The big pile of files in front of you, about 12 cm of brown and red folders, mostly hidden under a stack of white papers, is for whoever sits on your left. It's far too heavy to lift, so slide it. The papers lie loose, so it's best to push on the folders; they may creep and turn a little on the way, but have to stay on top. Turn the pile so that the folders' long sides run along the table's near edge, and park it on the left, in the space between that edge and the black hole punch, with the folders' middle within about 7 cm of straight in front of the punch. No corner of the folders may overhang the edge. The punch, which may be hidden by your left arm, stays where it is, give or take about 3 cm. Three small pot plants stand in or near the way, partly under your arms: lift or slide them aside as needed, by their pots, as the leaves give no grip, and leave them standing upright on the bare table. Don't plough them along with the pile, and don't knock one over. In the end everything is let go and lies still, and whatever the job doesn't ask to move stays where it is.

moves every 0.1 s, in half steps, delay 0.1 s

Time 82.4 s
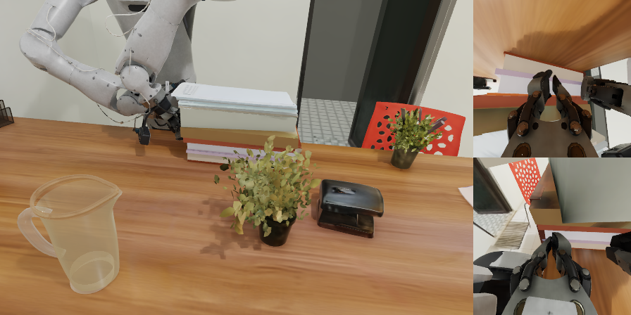C530 R476612505597524495494501400000e348554508 L468613478555582515464507593000e476494462

R515492494 L525498494
R509492496 L519498493
R505492497 L517498494
R505492497 L517498494
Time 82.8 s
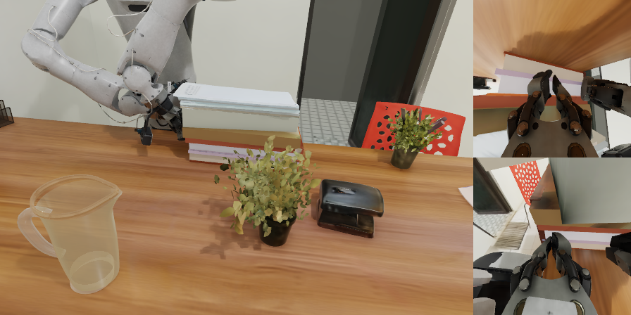C530 R478612504597524495494501400000e349555508 L470613478555582515464507593000e477494461

R505492497 L517498494
R505492497 L517498494
R505492497 L517498494
R505492497 L517498494
R505492497 L517498494
R505492497 L517498494
R505492497 L517498494
R505492497 L517498494
R505492497 L517498494
R507492496 L519498493
R509492496 L519498493
R511492495 L523498492
R513492493 L525498492
R515492492 L527500491
R515494492 L526500489
R516494492 L528500489
